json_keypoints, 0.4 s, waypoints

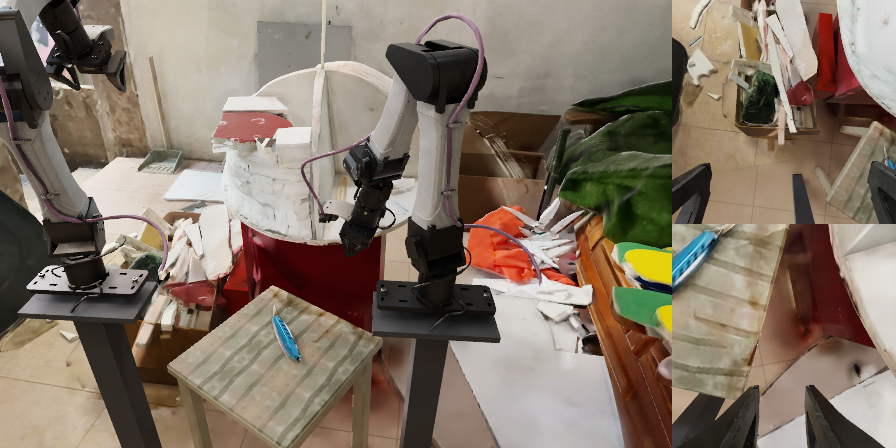R 221 -157 568, 17 28 -94, 96 -26 9, 25. L 281 363 900, 48 3 -87, 2 -100 -2, 90. Camera -647 -187 1158, 85 6 -52, 7 -100 0
{"right": {"points": [201.0, -190.8, 681.1, 199.6, -151.2, 565.6, 243.0, -163.1, 569.8]}, "left": {"points": [223.2, 359.7, 1005.4, 282.4, 308.3, 899.3, 280.1, 417.8, 901.4]}}

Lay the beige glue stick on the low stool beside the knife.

{"right": {"points": [316.6, -239.6, 726.2, 292.5, -201.6, 612.7, 335.7, -189.3, 616.6]}}
